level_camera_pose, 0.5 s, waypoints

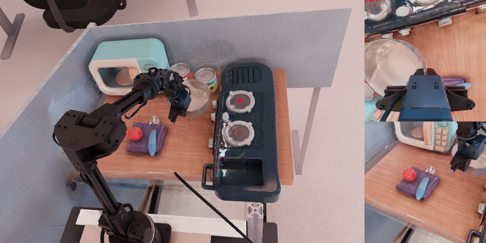R -115 629 542, 7 98 20, -36 21 -91, 5. Camera 740, -14 77 62, 98 18 0
R471657386507598520464521409005

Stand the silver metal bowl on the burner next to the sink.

R486656374512598517439521423000
